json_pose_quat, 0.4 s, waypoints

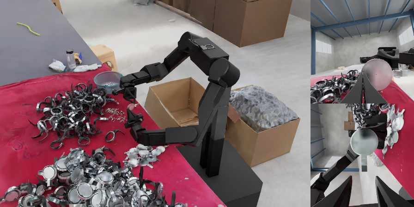R 410 -95 186, -9 98 -15, 13 -14 -98, 37. L 471 -11 177, 18 -83 53, -96 -26 -9, 1. Camera 815 1428 1233, -27 -78 -56, -94 33 0
{"right": {"position": [0.410, -0.095, 0.186], "rotation": [0.651, -0.755, -0.078, -0.008], "gripper": 0.037}, "left": {"position": [0.471, -0.011, 0.177], "rotation": [0.513, 0.362, -0.324, 0.708], "gripper": 0.001}}

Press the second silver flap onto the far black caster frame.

{"right": {"position": [0.410, -0.056, 0.181], "rotation": [0.651, -0.754, -0.083, -0.011], "gripper": 0.039}, "left": {"gripper": 0.000}}
